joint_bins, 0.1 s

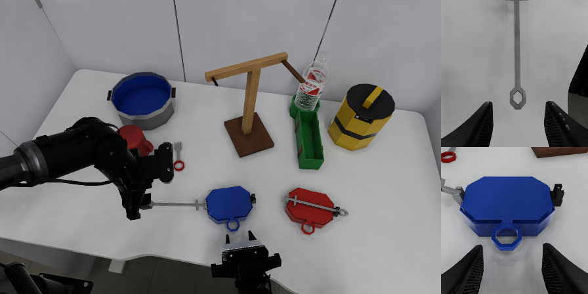R joints 83 115 -23 71 -59 -4, 189 -61 56, 82 27 -49, 32 -95 1, 45. L joints -33 85 -54 -3 58 41, 223 153 144, 3 -9 -100, -95 -32 0, 41. Camera 20 -46 716, 52 9 -85, 17 -98 0

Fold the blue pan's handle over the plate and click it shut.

128 128 127 129 128 128 118 128 128 128 128 128 128 103
